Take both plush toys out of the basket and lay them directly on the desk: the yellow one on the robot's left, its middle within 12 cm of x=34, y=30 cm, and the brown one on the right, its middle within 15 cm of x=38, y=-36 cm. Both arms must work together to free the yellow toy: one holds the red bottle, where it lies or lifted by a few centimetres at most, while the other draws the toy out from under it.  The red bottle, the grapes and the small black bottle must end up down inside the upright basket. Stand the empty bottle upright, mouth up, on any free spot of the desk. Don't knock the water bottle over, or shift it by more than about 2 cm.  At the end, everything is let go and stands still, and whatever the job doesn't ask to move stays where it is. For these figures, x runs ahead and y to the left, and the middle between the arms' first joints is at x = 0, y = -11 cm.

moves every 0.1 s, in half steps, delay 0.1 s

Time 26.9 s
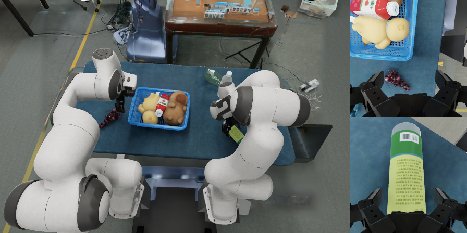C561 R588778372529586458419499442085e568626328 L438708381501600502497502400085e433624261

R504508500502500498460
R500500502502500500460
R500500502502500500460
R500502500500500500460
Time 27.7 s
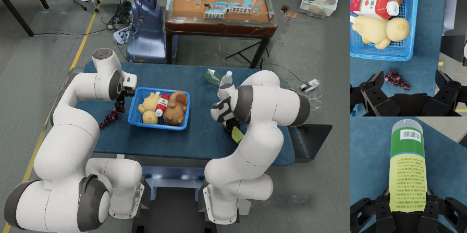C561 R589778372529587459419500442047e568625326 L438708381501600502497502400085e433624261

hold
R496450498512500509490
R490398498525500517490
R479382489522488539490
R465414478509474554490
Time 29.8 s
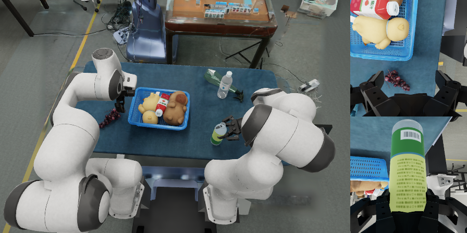C561 R555742359414550492509499400047e569617300 L438708381501600502497502400085e433624261

hold
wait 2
R500526500
R500556500
R500560502
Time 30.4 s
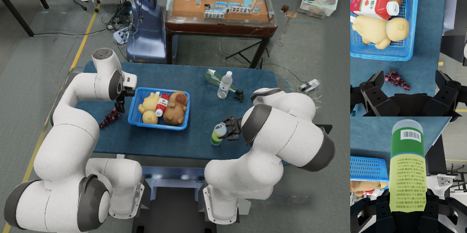C561 R555746358414550491510499400047e569618303 L438708381501600502497502400085e433624261

R496538504
R498516508
R498518504
R498516502
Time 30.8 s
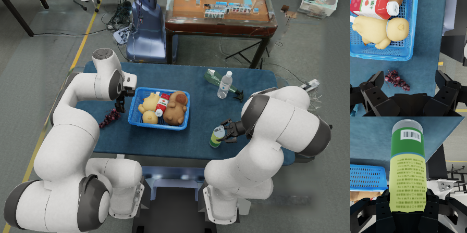C561 R555753358414550491510499400047e571620310 L438708381501600502497502400085e433624261

R498508502
R500504502
R498504502
R498504502
R498504502
R498504502
R498504502
R498504502502500498538 L509514520498482496467
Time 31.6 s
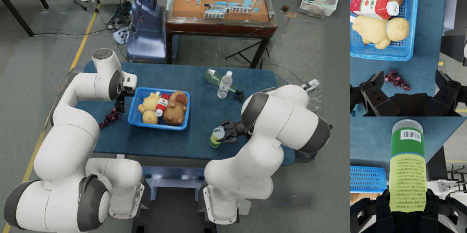C561 R555753358414550491510499400047e572620312 L438708381501600502497502400085e433623264

R498504502502500498538 L516528539496464492467
R546476506500500498538 L521538555492458492471
R593444510500502502530 L521534555492458492479
R611410517510496500522 L522528551494458492488
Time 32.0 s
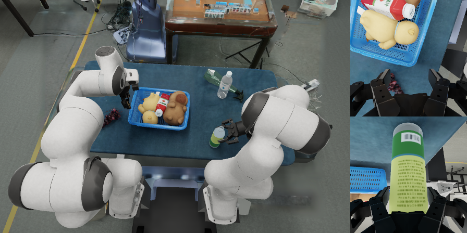C561 R563749360414551492510500400071e571619308 L441714390506600498526497403055e435619275

R585400514518490495514 L520530549494460494500
R511392521537474482505 L520534549490460494500
R471382525555466477500 L523532553490458494500
R443384527561460473500 L521532553490458494500
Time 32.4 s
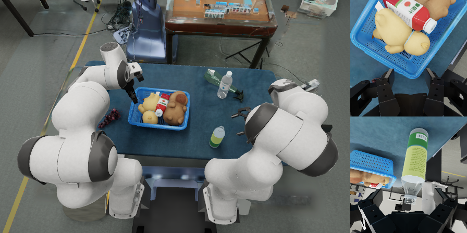C561 R571726365421560494527526407085e568618292 L446721400512599495554489417052e436617290

R443400529559458473500 L520532549490460494500
R436438541557454471465 L520532549488460495500
R424464548555450469465 L520532551488458495500
R414504550550448468468 L520532551488458497500
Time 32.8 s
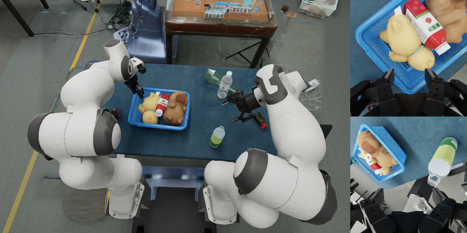C561 R557710373437577499563551441072e560619270 L450727410518598491576480438052e436617306

R414524552549446468478 L520532551488460497500
R415550556545444470486 L520532551486460497500
R409562560541444468495 L522532551486460497500
R405570565537444468500 L520534551484460497500
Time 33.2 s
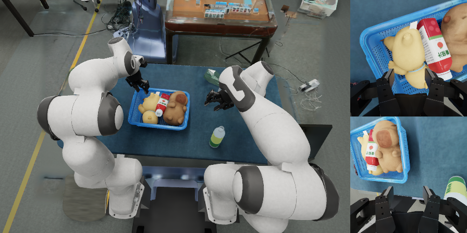C561 R538718385455589504589545491050e559618271 L454734420523596488590474466052e435620320

R405570565535442468500 L520530549484460497500
R409568564530442467500 L520530549484460497500
R411566566526442465500 L520530549484462499500
R448538541513466479500 L513518529490478498500
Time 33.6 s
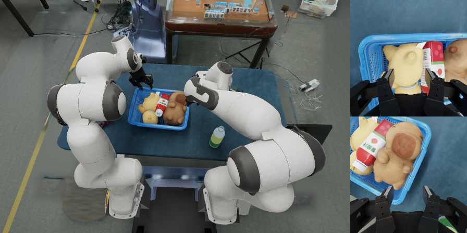C561 R518733397476596511590518540050e557616286 L458741430529594485595470498052e435624332

R489508515504492496500 L504506510496494500500
R520488501 L498496496
R504494496 L500496496
R494504498
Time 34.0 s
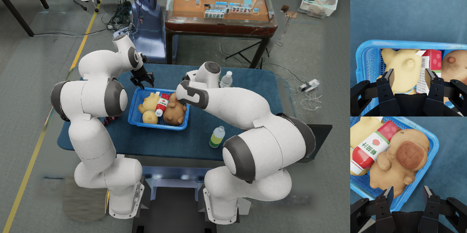C561 R517734399477597511588516544050e555616292 L459741431530594484595470500052e435626335

R498500502
hold
hold
hold
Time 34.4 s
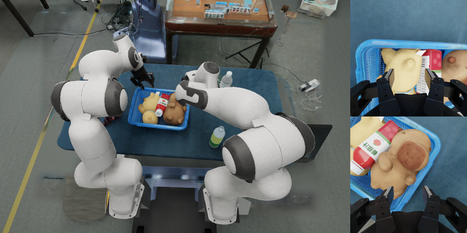C561 R516734399477597511589516544050e555616295 L459741431529594484595470501052e435627336

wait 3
R494532502496498500500 L508530498
R488562507494496498500 L516560493
R485578513494496498500 L520574491502500498500
R485566517496496500500 L518560493
R488544509 L512536495
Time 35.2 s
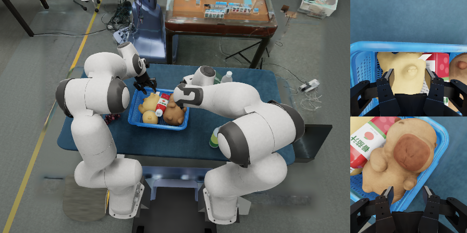C561 R514747400477597506587517545050e553618304 L462754429530594484595470501052e436629340

R490536506 L512532495
R492520504502500500460 L510520498502500498460
R494506502502500500460 L504506500502500498460
R498498502502500500460 L500496502502500498460
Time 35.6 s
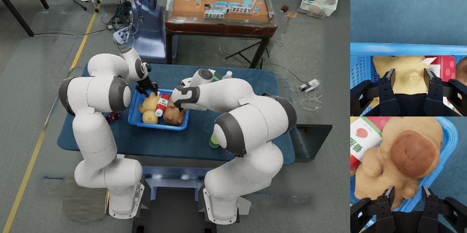C561 R513751401477597506587518546037e552619310 L463758429530594484595470500039e436630342

R500502502500502500463 L504500498500500500461
R500504500500500500471 L504502496500500500469
R500504500500500500475 L504502496500500500471
R500504500500500500476 L502502496500500500471
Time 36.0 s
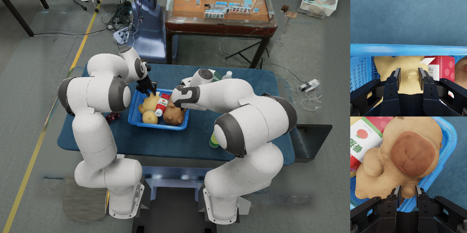C561 R513751401477597506587518546023e552619309 L463758429530594484595470500029e436630342

R500502500500500500477 L502502498500500500471
R500502500500500500477
hold
R504472500
R508442500
R518392497
R526364497
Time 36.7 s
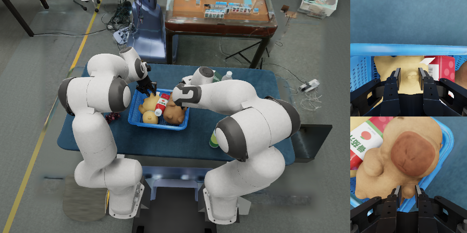C561 R514742401477597507587518546023e554618302 L463758429530594484595470500029e436630342

R538368490498508502490
R547386488496514502490
R571440479487540513490
R585474472479566525490
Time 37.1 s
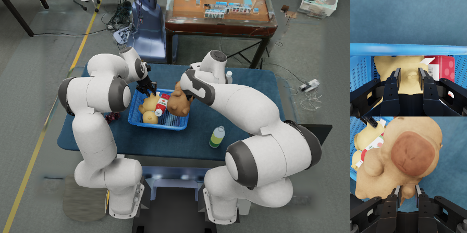C561 R524719399473596507592523530023e557616286 L463758429530594484595470500029e436630342

R596502465475574529490
R594502463473574527490
R580506466469570528490
R575516470469570530490
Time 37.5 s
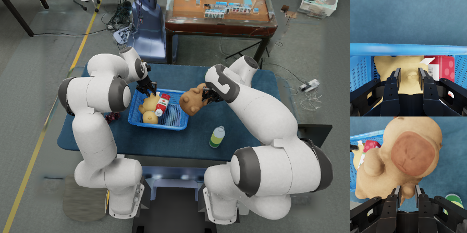C561 R544721392457590507586543471023e560617280 L463758429530594484595470500029e436630342

R567550475477550521490
R563572477485528513490
R541606486492510506490
R526620495
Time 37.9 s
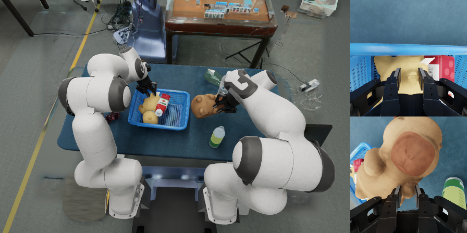C561 R557736387449586507570546445023e562617287 L463758429530594484595470500029e436630342

R510610500
R506590502
R504552506
R500532506
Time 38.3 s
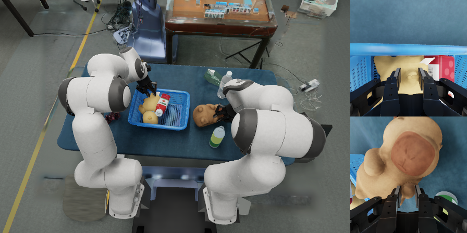C561 R559757386450586507570545445023e563617303 L463758429530594484595470500029e436630342

R496508506
R496500504
hold
hold
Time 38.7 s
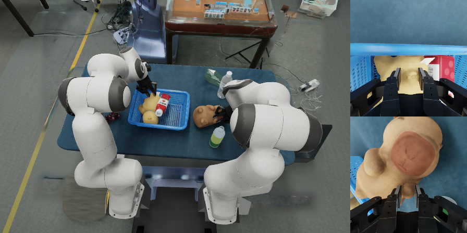C561 R559758387449586508570546445023e563618307 L463758429530594484595470500029e436630342

R498498502500500500526
R500496502500500500526
R522452499500500500526
R544408494500500500517
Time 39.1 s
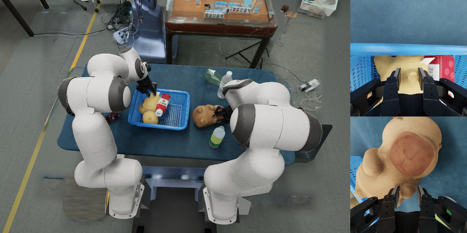C561 R560757387450586508570545445039e563618303 L463758429530594484595470500029e436630342

R496396502502496496539
R432426511502490490530
R379464526499488484529
R387466529499490484521
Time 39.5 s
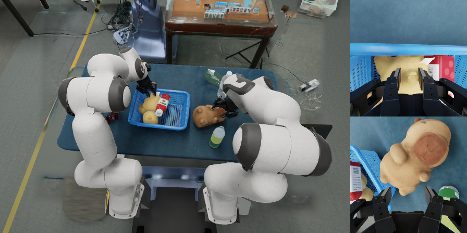C561 R549741390455589506576542450065e562616291 L463758429530594484595470500029e436630342

R401462527501490488513
R395468527501490488505
R389482527501490486500
R391492529499488486500
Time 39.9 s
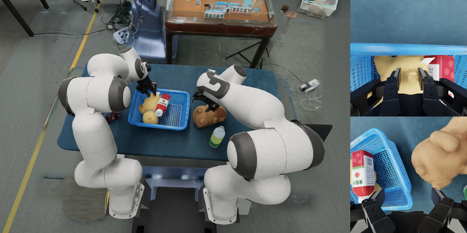C561 R526734395462593504583536457078e557616293 L463758429530594484595470500029e436630342

R391500531499488486500
R391504533499488486500
R391510533499490486500
R391514533499490486500
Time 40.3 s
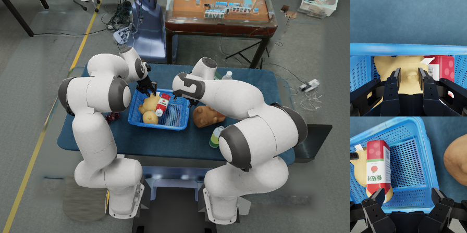C561 R502736401471596500590527465078e552618304 L463758429530594484595470500029e436630342

R394518535499488486500
R391518533499488486500
R439508523500494492500
R488498511
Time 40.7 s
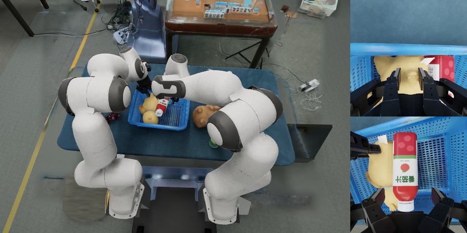C561 R480740407478598498594520472078e547621316 L463758429530594484595470500029e436630342

R522492501
R510492498
R500496496
R504496500
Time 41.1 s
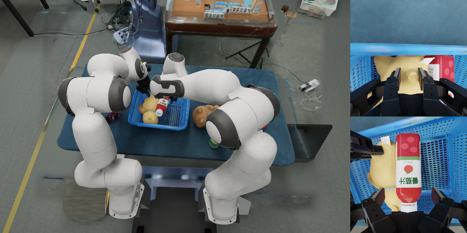C561 R482739407479598498594520472078e546622317 L463758429530594484595470500029e436630342

R504498500
hold
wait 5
R494532500
R486562499
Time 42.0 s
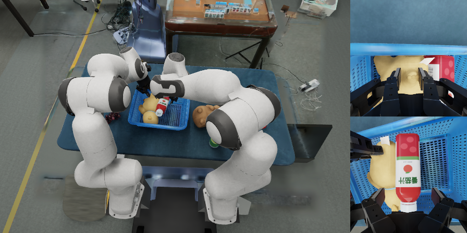C561 R483740407479598498594520471078e546623319 L463758429530594484595470500029e436630342

R482580501
R482570503
R488544503
R490536502
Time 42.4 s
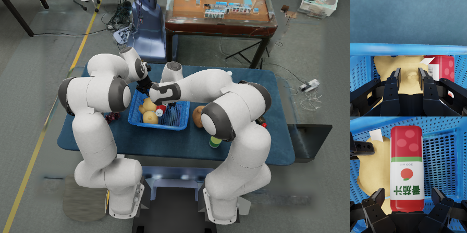C561 R480755406479598498594520472078e543626326 L463758429530594484595470500029e436630342

R494520502502500500460
R496508504502500500460
R498498502500500500460
R500500500500500498460
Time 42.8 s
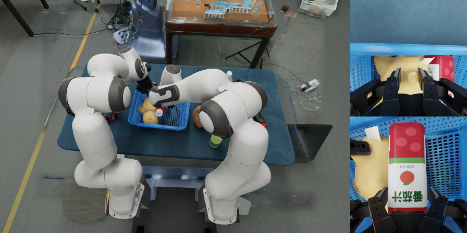C561 R479757406479598499594520472057e543627328 L463758429530594484595470500029e436630342

R500500500500500498460
R500502500500500500460
R500500500500500500460
R500500500500500500460
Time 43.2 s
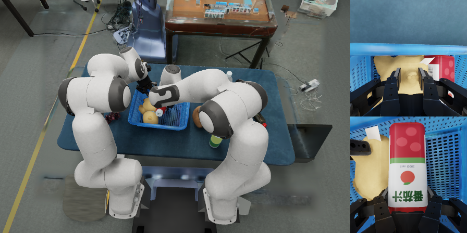C561 R479757406479598498594520472054e543627327 L463758429530594484595470500029e436630342

R504490500
R510478500
R514468499 L496482500500498510490
R514466499 L494464502501500518490
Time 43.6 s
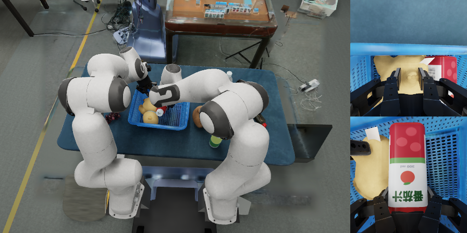C561 R481754406480598498594519472054e543626326 L463757429529594484596471501029e437629340

R506482500 L486442505503500528490
R502494500 L480436505503500530490
L466432508503500524490
L460430508501500518490
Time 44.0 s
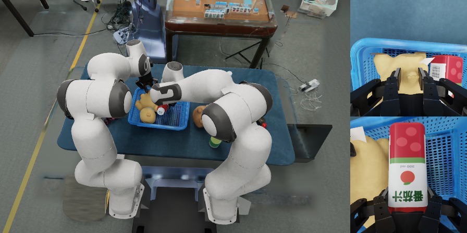C561 R482752406480598499594519472054e544625324 L460746429510599486599490499029e438626334

L443410515500500498490
L433396517499500484490
L424402496497508476490
R498496504 L425418476497516480490
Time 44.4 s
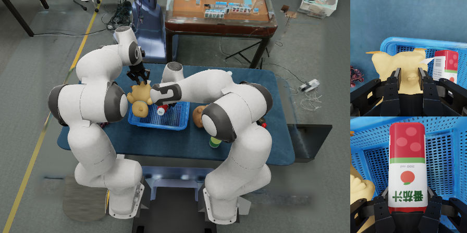C561 R481752406479598498594519472054e544625324 L447727431516598486599483498028e436622327

R508504498508496496490 L447454434498540490490
R514512491514492491490 L453480404498562500490
R519516487519492489490 L456502382498566502490
R519516487519492489490 L456502386498564500490
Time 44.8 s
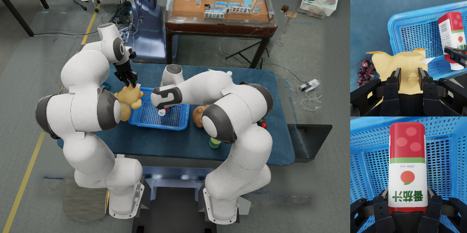C561 R483754405484599505596517478054e544624322 L437722413513596477590479461028e434619315

R520514493519492487490 L452500384496564498490
R520514493517492487490 L454500384494564498490
R518514491517492487490 L454506386492566494490
R520514491517492487490 L455512388490566494490
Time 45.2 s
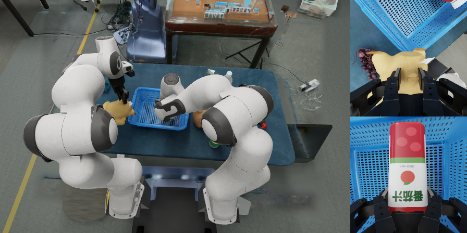C561 R487757403491598517598511486054e543624320 L428723389502595468560474424028e434616300

R520514491517492487490 L461544406490552494490
R518512491519492487490 L470570421492540494490
R520512491519492487490 L478602449496528496490
R520512491517492487490 L482612465498520498490
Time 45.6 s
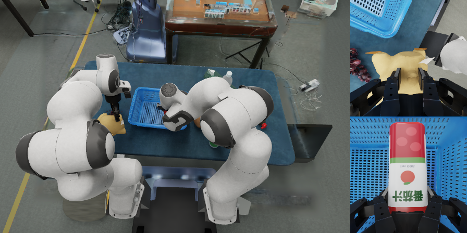C561 R491760401499596528600503494054e543623319 L422736371495592462533466412028e433616293

R510508496510496494490 L489568488500510498490
L494518500
L494482508
L498490500
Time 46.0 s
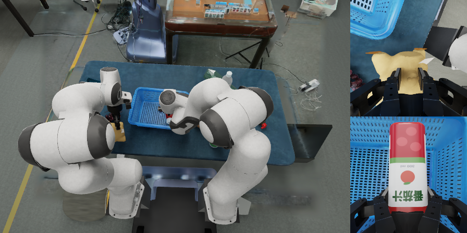C561 R492761400501595532600500495054e542623319 L421745370494592462529465411028e433616297

hold
L498498504
L498496504
hold
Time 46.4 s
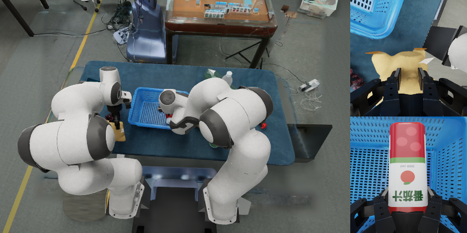C561 R492761400501595532600500496054e542623319 L421745370494592462528465411028e433616297

hold
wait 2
R502530500 L500530500498508508490
R502562500 L502562500497514516490
R500566500 L506572502497512516490
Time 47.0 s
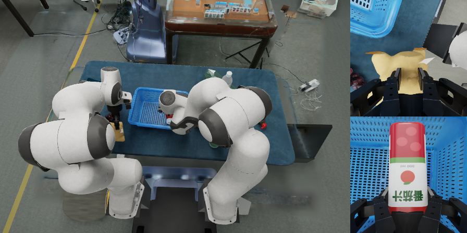C561 R493767400502595532600500496054e540625321 L420750369487591461525465410028e433616300

R498542504 L504556502498506510490
R496516506 L496528504
R500522500 L498526502
R500520498 L500518500
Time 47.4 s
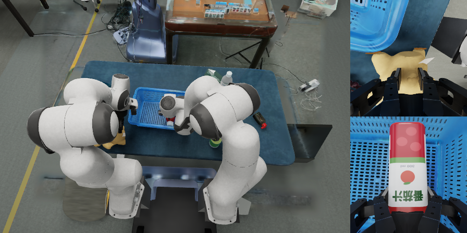C561 R492774400501595532600500496054e536629327 L421759370482590461524465409028e434617309

R500506502 L500508500
L500504500
L500506500
L500506500
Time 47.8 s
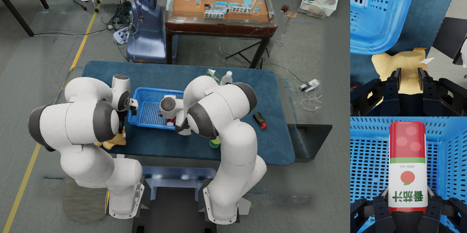C561 R492775400501595532600500496054e534630328 L421759370482590461524465409028e434617310

L500506500
L500506500
L500506500
R500498498502500500518 L500504500502500500530
R500498498502500500518 L500504500502500500530
R500464502494502500518 L509462518502500500530
R504448500486500501511 L509458518500500500522
